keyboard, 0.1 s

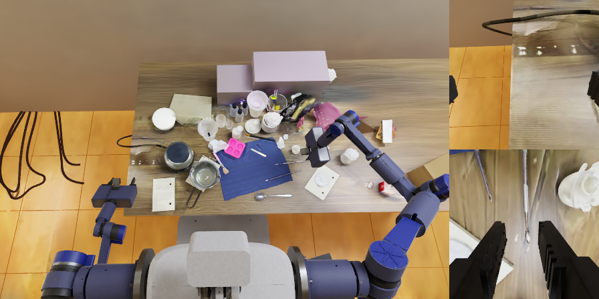R 366 1221 424, -10 99 -1, -10 0 99, 20. L -436 1198 306, -1 64 77, 100 1 0, 82. Camera 1310, 0 94 35, 100 0 0

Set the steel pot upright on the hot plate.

R> f26 w1 x1
